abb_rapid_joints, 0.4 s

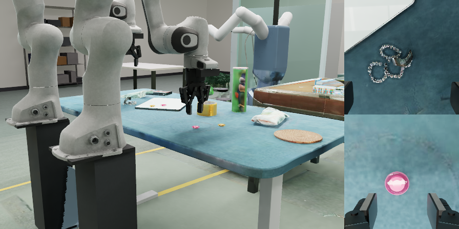R joints -1 -2 -1 -161 1 158 44, 375 -264 73, -1 1 -100, -100 3 1, 45. L joints 5 -13 -2 -147 0 134 50, 432 278 204, 1 0 -100, -100 2 -1, 85. Camera -483 -1158 326, 63 75 -22, 77 -64 0
T_ROB_R: MoveAbsJ [-0.9,-2.3,-1.0,-160.6,0.6,158.0,44.0], vmax, fine, tool0;
T_ROB_R: g_MoveTo 45.1;
T_ROB_L: MoveAbsJ [5.4,-13.0,-1.7,-146.7,-0.2,134.0,50.1], vmax, fine, tool0;
T_ROB_L: g_MoveTo 84.7;

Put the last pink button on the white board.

T_ROB_R: MoveAbsJ [-0.9,2.2,-1.1,-159.5,1.3,161.7,43.2], vmax, fine, tool0;
T_ROB_R: g_MoveTo 45.0;
T_ROB_L: MoveAbsJ [6.1,-16.7,-0.5,-146.4,0.1,129.7,51.8], vmax, fine, tool0;
T_ROB_L: g_MoveTo 84.9;
